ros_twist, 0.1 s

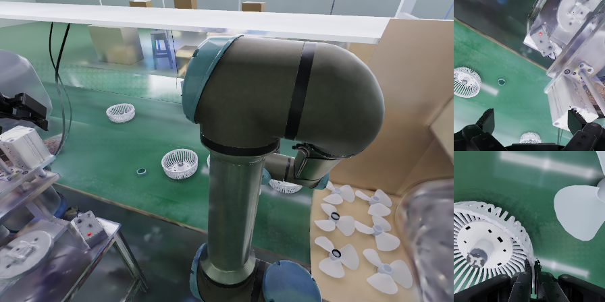R 484 -388 59, 32 -22 -92, 37 92 -10, 4. L 382 286 429, 50 -1 -87, -1 100 -1, 88. Camera -135 -69 700, 77 -17 -62, -22 -97 0

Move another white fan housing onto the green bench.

right_twist: {linear: {x: 0.000, y: 0.000, z: 0.000}, angular: {x: 0.00, y: 0.00, z: 0.00}}
right_gripper: {position: 0.003}
left_twist: {linear: {x: 0.000, y: 0.000, z: 0.000}, angular: {x: 0.00, y: 0.00, z: 0.00}}
left_gripper: {position: 0.088}
